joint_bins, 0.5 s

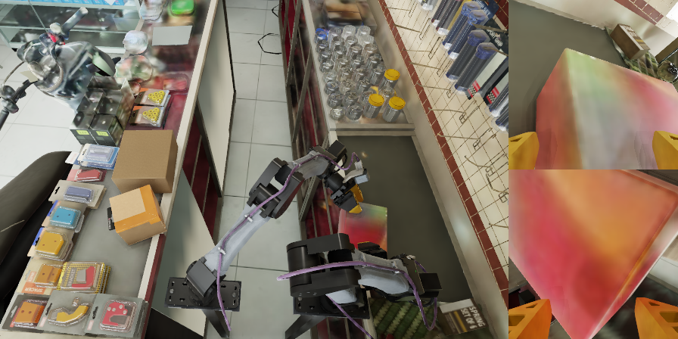R joints -85 57 21 -56 -41 -7, 116 -275 44, 65 7 -76, -74 -18 -65, 51. L joints -41 154 124 -46 71 40, 294 -288 39, -57 -76 -31, -76 35 55, 71. Camera -178 43 926, 55 1 -83, 5 -100 2

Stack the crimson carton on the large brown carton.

126 127 123 127 130 125 136 127 132 122 133 125 128 197
